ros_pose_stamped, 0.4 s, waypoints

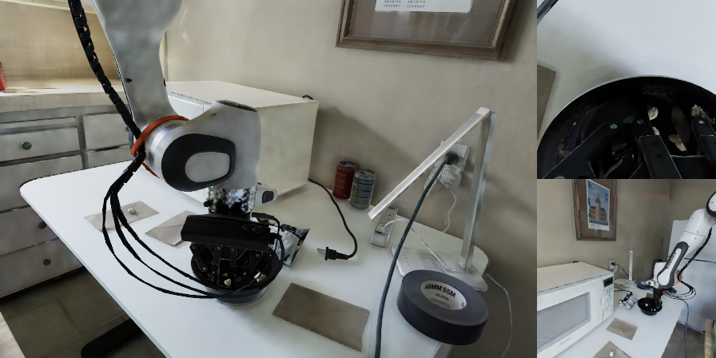R 419 -125 35, -2 1 -100, -62 78 2, 28. Camera 60 -517 471, 71 60 -37, 67 -74 8
pose: {position: {x: 0.4191, y: -0.1250, z: 0.0353}, orientation: {x: 0.330, y: -0.944, z: -0.007, w: 0.009}}
gripper: {position: 0.0281}

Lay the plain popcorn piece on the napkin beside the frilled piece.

pose: {position: {x: 0.4276, y: -0.1254, z: 0.0217}, orientation: {x: 0.328, y: -0.945, z: -0.001, w: 0.003}}
gripper: {position: 0.0275}
